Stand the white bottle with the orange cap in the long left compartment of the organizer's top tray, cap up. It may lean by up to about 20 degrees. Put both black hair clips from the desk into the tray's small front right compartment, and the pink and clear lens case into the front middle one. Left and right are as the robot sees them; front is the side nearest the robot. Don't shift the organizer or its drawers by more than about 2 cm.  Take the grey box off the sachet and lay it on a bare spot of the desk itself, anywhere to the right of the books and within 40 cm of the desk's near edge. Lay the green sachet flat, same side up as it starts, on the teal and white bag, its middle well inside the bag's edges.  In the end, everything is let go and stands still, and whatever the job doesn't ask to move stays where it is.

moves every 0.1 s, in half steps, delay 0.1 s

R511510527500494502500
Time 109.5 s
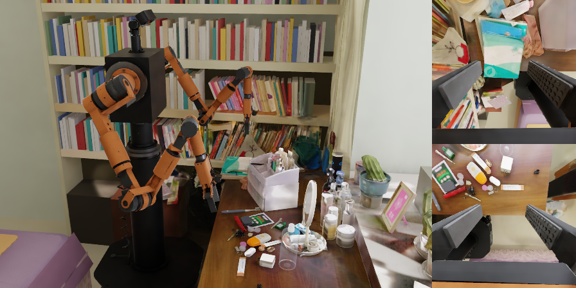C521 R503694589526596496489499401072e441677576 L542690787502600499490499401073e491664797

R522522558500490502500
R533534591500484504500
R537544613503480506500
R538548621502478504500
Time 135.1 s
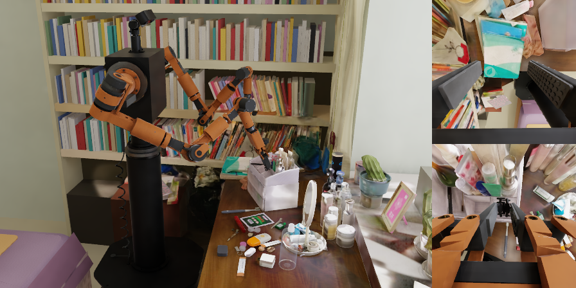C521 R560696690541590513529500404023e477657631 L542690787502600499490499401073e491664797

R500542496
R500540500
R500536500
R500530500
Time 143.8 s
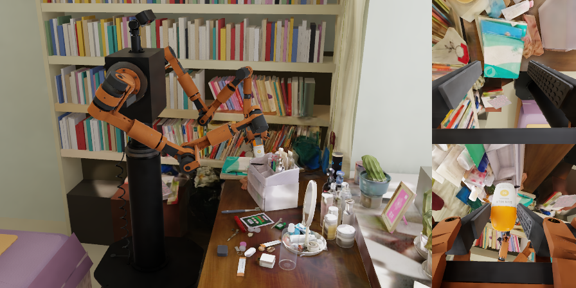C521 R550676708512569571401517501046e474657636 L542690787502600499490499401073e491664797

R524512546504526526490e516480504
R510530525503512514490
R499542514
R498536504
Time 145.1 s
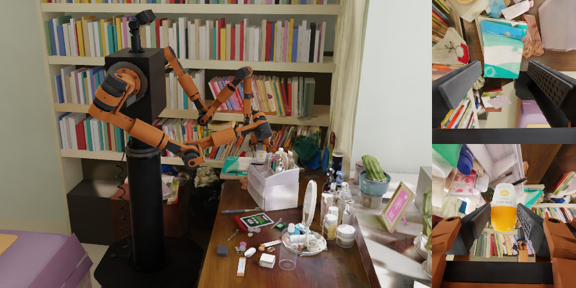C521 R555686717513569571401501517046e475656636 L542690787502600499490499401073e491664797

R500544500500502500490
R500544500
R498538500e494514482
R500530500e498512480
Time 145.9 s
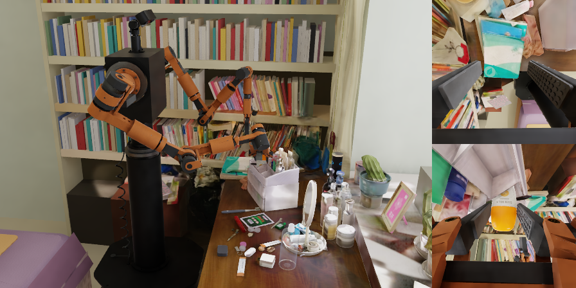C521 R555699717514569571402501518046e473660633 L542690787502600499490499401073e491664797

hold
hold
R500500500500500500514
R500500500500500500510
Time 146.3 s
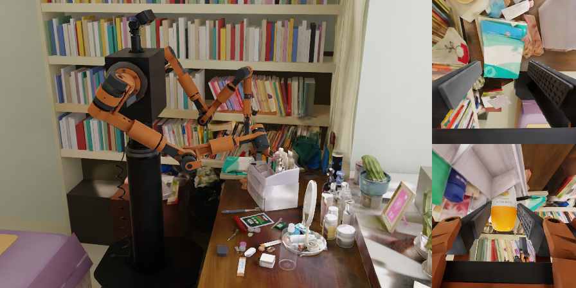C521 R555699717514569571402501518046e473660633 L542690787502600499490499401073e491664797

R500500500500502500510
hold
hold
hold
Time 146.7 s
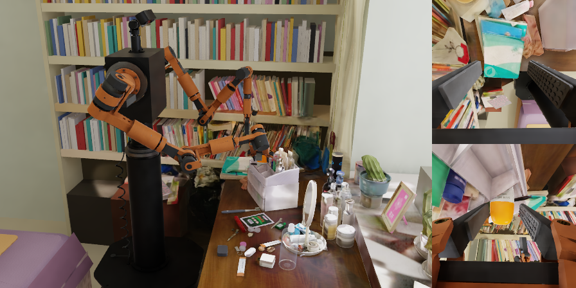C521 R555699717514569571402501519053e473660633 L542690787502600499490499401073e491664797

hold
R496478480
R494456460
R483458425492500501500
R468464399486498501500
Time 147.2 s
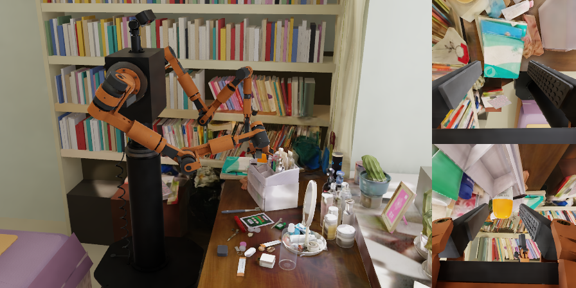C521 R553693711514570570402501519053e473661630 L542690787502600499490499401073e491664797

R459484385480498502500
R451502384476500504500
R449506382474500504500
R451504382474500504500
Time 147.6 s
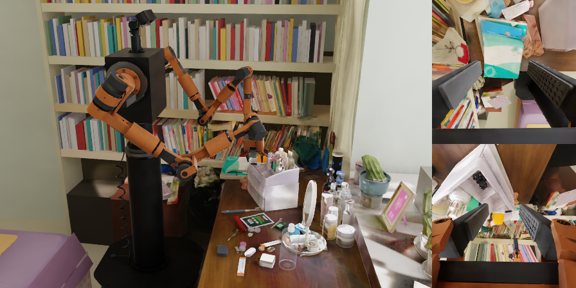C521 R544690688511580559402501517053e472664620 L542690787502600499490499401073e491664797

R455510382474500504500
R456516382472498505500
R461528383472500505500
R463538383474500504500
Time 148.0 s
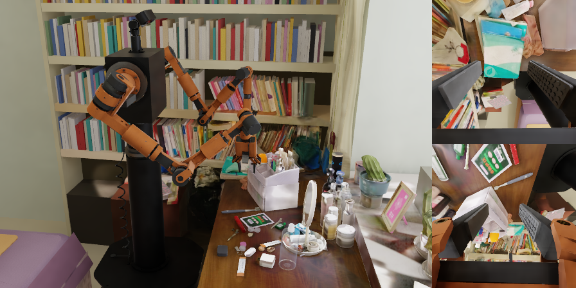C521 R534692663508590543401501516053e471666608 L542690787502600499490499401073e491664797

R469552386474500504500
R473560390472500505500
R476564392474500504500
R478568394474500504500
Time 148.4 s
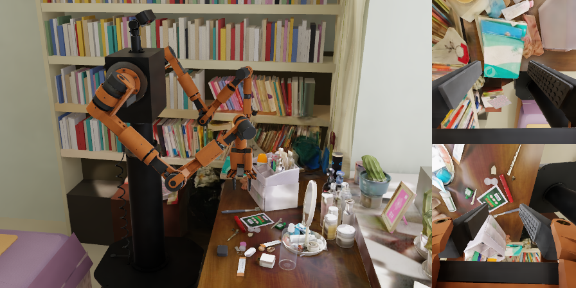C521 R528703640505597525401501515053e467668596 L542690787502600499490499401073e491664797

R478570392474500504500
R478568392474500504500
R485566407476500504500e467514471
R493564422480500504500e472512483
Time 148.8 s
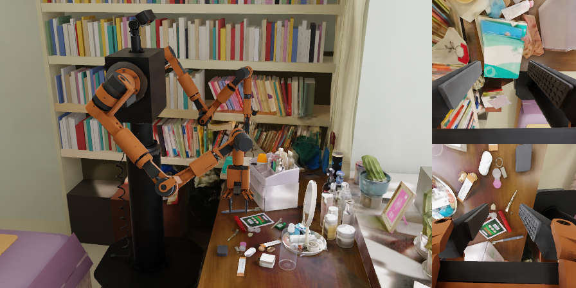C521 R524717618502600506401501514053e461671586 L542690787502600499490499401073e491664797

R508554459490500501500
R523544484
R526530496
R522522498
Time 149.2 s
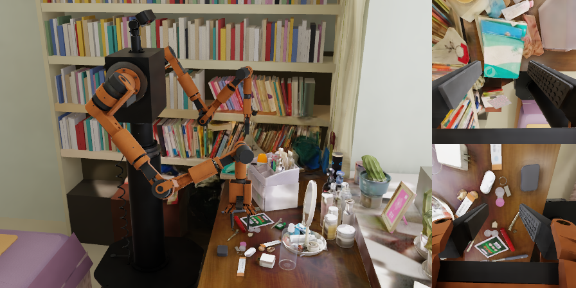C521 R526728610501600500401501514053e458672584 L542690787502600499490499401073e491664797

R514514499
R506508499
R502504500
hold
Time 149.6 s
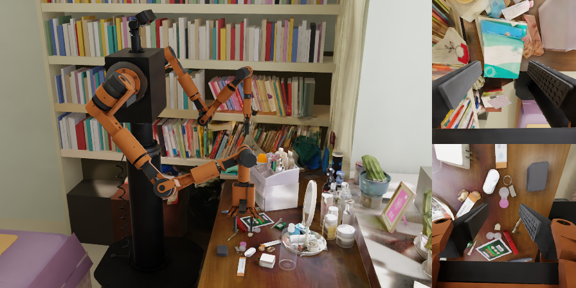C521 R528731609501600500401501514053e459672585 L542690787502600499490499401073e491664797

hold
hold
R496526502500500502485
R493552507500500502485
R493560507500502502488
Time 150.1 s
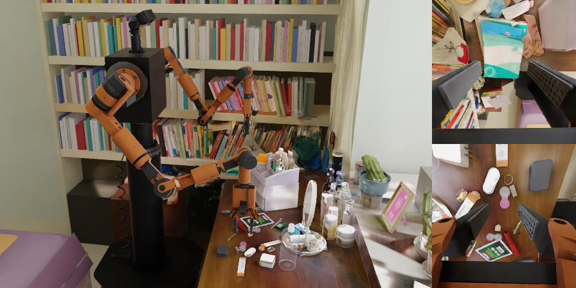C521 R529734610501600500401501514044e458672585 L542690787502600499490499401073e491664797

R496558502
R498544502
R498534502
R500522500
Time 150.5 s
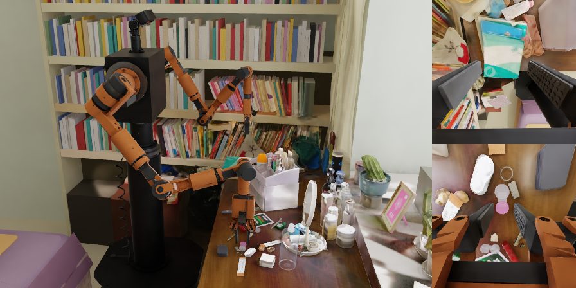C521 R528745610500600500401500515037e456674587 L542690787502600499490499401073e491664797

R500514500
R500506500
hold
hold
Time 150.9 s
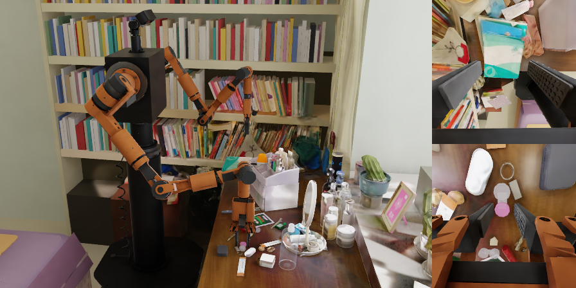C521 R528747610500600500401500515037e455675587 L542690787502600499490499401073e491664797

hold
R500500500500500500463
R500500500500500500463
R498500500500500500474
R496504498500500500477
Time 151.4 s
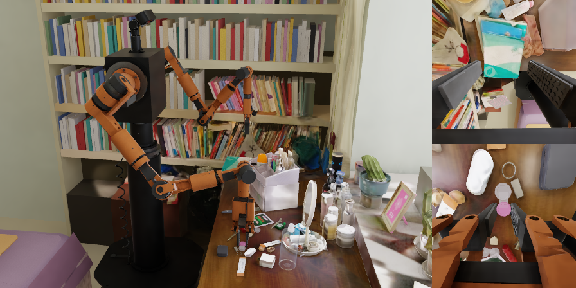C521 R528747610500600500401500515024e456675587 L542690787502600499490499401073e491664797

R498498498500500500477
R498498500500500500477
hold
hold
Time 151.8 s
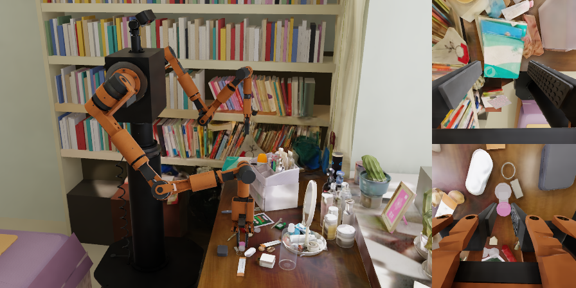C521 R528747610500600500401500515024e455675587 L542690787502600499490499401073e491664797

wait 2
R506466499
R512432499
R514404521502498498490
R508390545504496498490
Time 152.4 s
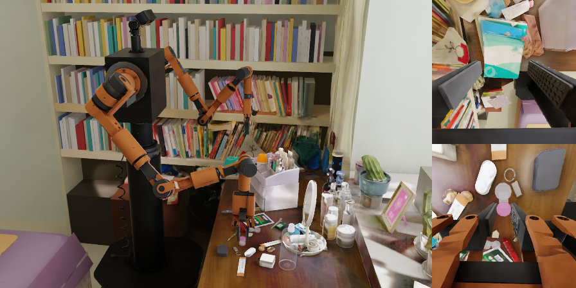C521 R528738610500600499401500515024e458673587 L542690787502600499490499401073e491664797

R507402578508494495490
R509418598511490493490
R508428608513488491490
R511430609513490491490e522492566
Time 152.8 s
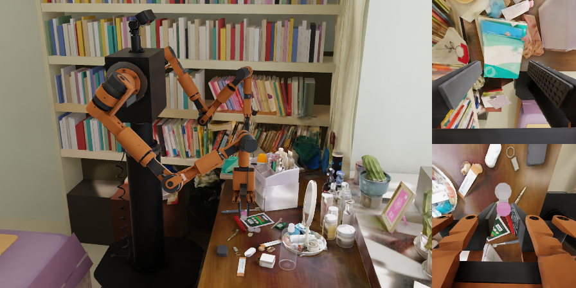C521 R530718627503600506401503510024e465670594 L542690787502600499490499401073e491664797

R509432612513490493490e525488572
R509432614513490493490
R511432613513488491490
R511432611513488491490
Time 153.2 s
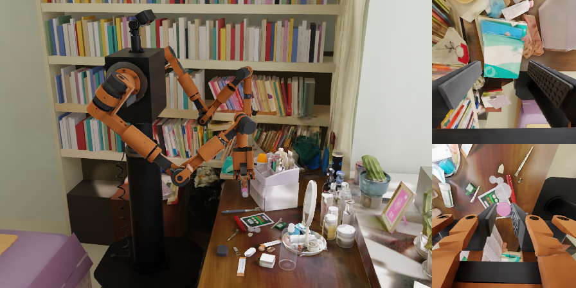C521 R532704650508598516400508503024e470667607 L542690787502600499490499401073e491664797

R517440613513490493490
R525446618513488493490
R536458619513488491490
R545464618513490491490
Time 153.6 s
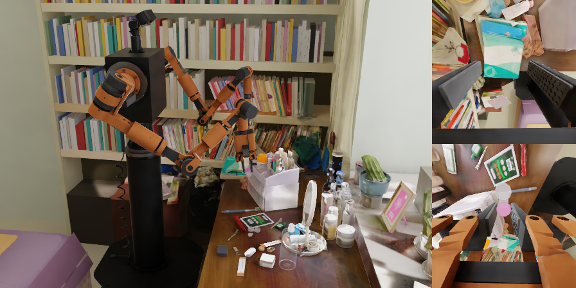C521 R537692674513596526401514496024e476661620 L542690787502600499490499401073e491664797

R555474613513490493490
R563482612513488493490
R560488603511490493490
R555490593511492493490
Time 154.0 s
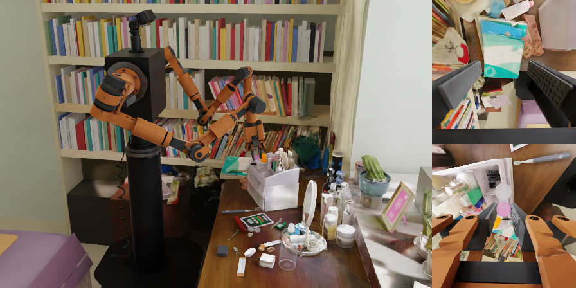C521 R549688698516592536403521490024e481652631 L542690787502600499490499401073e491664797

R534518563508494495490
R516544537504496498490
R505546514
R504536500
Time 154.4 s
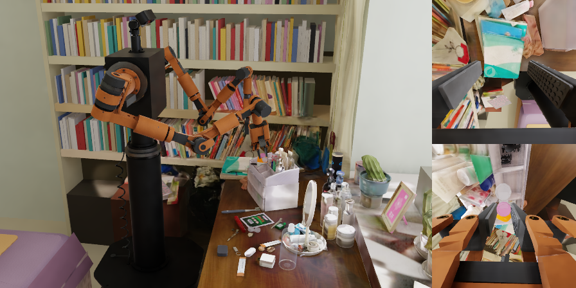C521 R556692709517590541404524487024e482648637 L542690787502600499490499401073e491664797

R502522498
R500512498
R500506500
hold
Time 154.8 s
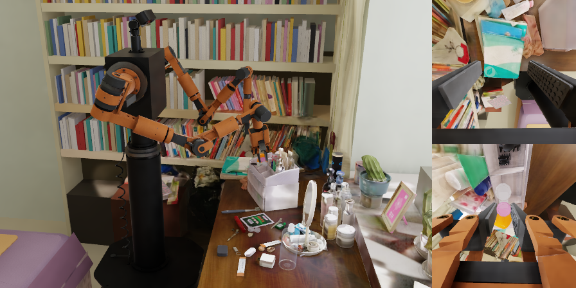C521 R556696710517589541404524487024e481650636 L542690787502600499490499401073e491664797

hold
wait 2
R498518498500498498490
R496536496500496498490
R496544496
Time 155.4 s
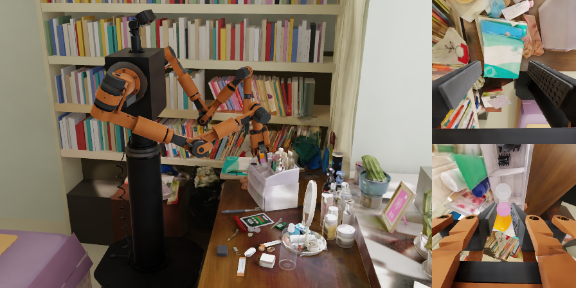C521 R556699709517589541404525485024e480651636 L542690787502600499490499401073e491664797

R498540498
R500528500
R500518500
R500508500
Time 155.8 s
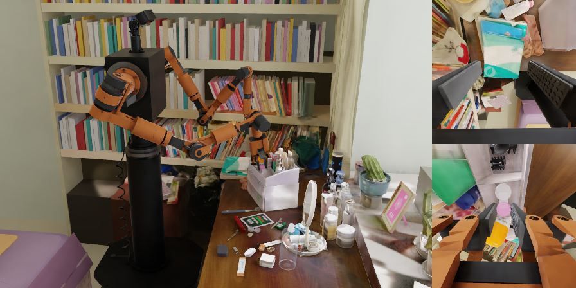C521 R556706709517589541404525485024e478654636 L542690787502600499490499401073e491664797

hold
hold
hold
R500500500500500500514 L500500500500500500475
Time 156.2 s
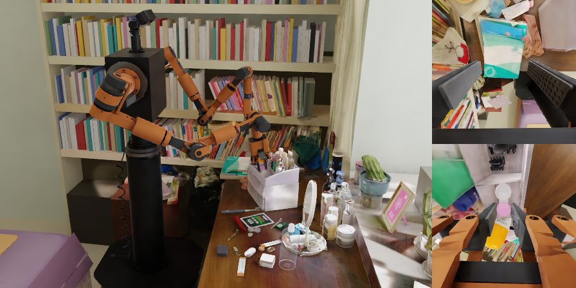C521 R555707709517589541404525485024e478654636 L542690787502600499490499401073e491664797

R500498500500500500507 L500500500500500500475
R500500500500500500506 L500500500500500500482
hold
hold
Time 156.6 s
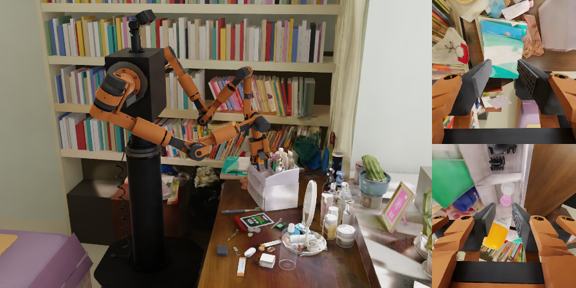C521 R555707709517589541404525485030e478654636 L542690787502600499490499401045e491664797

hold
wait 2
R502470496 L491504471498518498500
R503442494 L480506442498538496500
R498426478500498498500 L469508411496560496500
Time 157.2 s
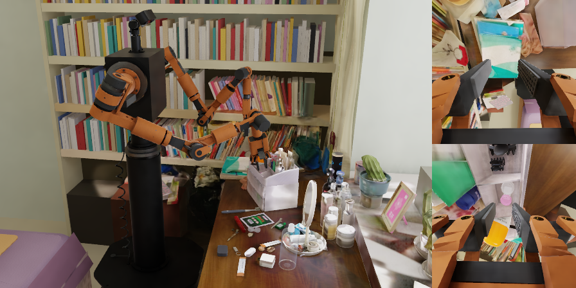C521 R555704708516590541404525485030e479653635 L541690783502600498480499402046e490665796

R493420465500494498500 L461510391495576494500
R486454435489470493500 L460510381493580493500
R479488412483446486500 L460510381493580495500
R478506398480442484500 L467514383495580494500
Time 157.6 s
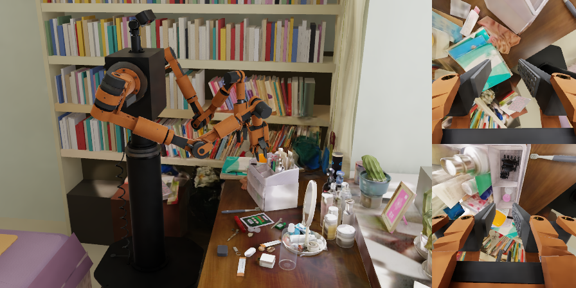C521 R553691699514591540410528467030e483651629 L533692760504600493431498427046e488668792

R480510395480442484500 L471518382493582493500
R482512393479442486500 L483522381495578492500
R482512393479442486500 L493524382497576490500
R487520403480440484500e495510448 L503532381499572486500
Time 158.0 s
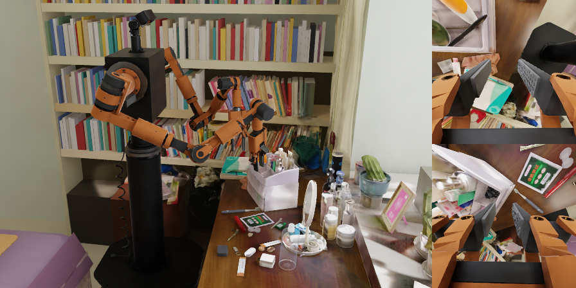C521 R548694677508595530438529427030e485652615 L528696735504599486402501480046e489667788

R494528412480440484500e490514457 L507540381500568484500
R504546421478442484500 L513546382500566484500
R515558424478442484500 L517548384500566484500
R526572439478440484500 L517550384498566482500
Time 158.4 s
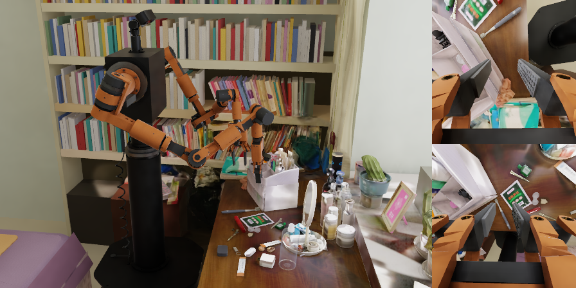C521 R548700659509598519482520404030e484654605 L530705709507598483406512532046e493662782

R537582450480440484500 L517550384498566482500e502486440
R534588461481446486500e484520498 L519550384500566484500e497486428
R527590465481450486500e478526504 L517550382501564486500
R514578483489466491500 L518550396499558486500
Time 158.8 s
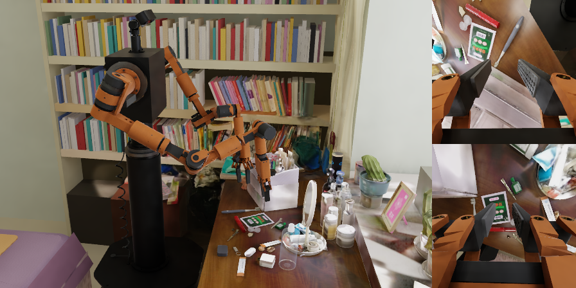C521 R555718649515598510528505404030e482656600 L534717685510597479436522573046e495659770

R507564491494482497500 L517552410497552486500
R500548498496492498500 L515554444495528490500e470514461
R494536501 L509556471491506495500e456538480
R494528503 L503550488492498499500
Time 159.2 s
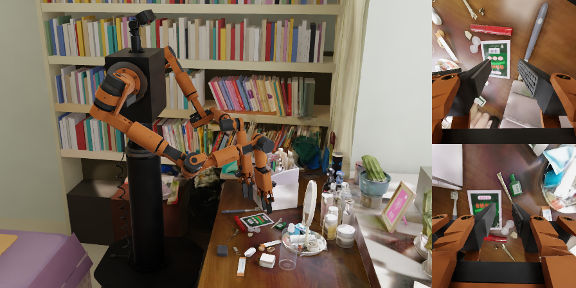C521 R556730647517598507540500408030e478660600 L537728669512595473463530588046e493656761

R496522500e485516513 L503536494494498499500
R496514500e487514515 L506520497
R496510502 L504512498
R500504502 L502506500e487508493
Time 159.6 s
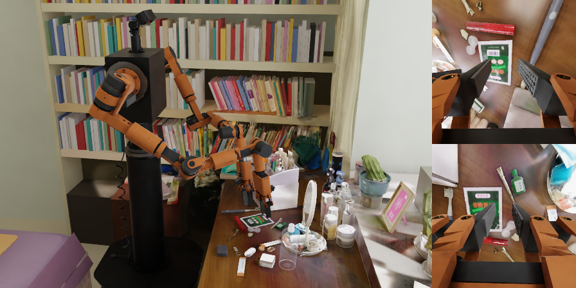C521 R555734648517598507540499408030e476662602 L538734667513594469462533586046e489660760

Le487510495
hold
hold
hold
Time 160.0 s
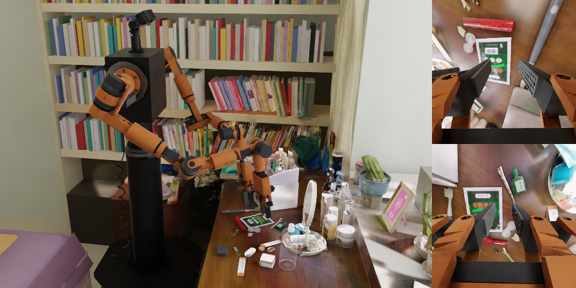C521 R555734648516598507540500408030e476662602 L539735668513594470462533586046e488661760

R498528500500500500470 L511518493494502497500
R496554500502500500470 L523536486489502495500
R494554501500500502481 L517540490492500497500
R494544501 L510536495494498499500
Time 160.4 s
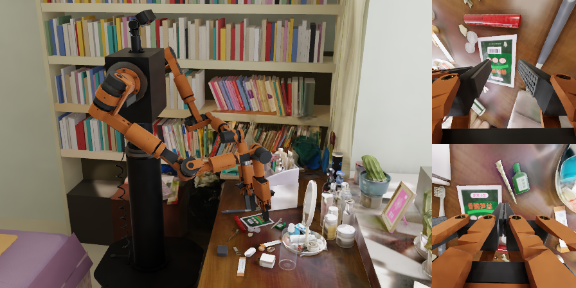C521 R555741648516598507540500408000e475664603 L541739665515592465464538585046e487662760

R496530502 L504526498496500498500
R496520500 L502518500
R498508500 L500508500
Le490508499
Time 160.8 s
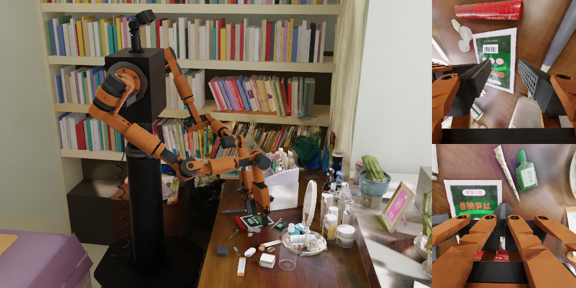C521 R555746648516598507540500408000e474665604 L542744665515591463464540584046e486663761

Le492508501
hold
hold
hold
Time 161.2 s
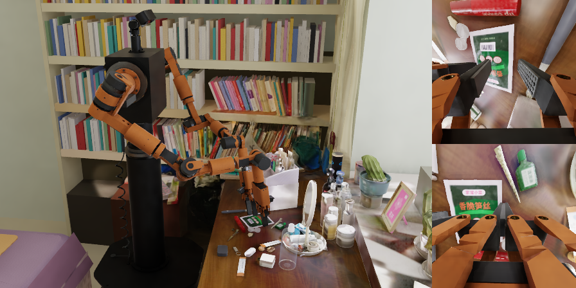C521 R555746648516598507540500408000e474665604 L543745666516592463464540584046e485664761

L502500500498500500479
L500502500498500500479
L500502500500500500485
hold
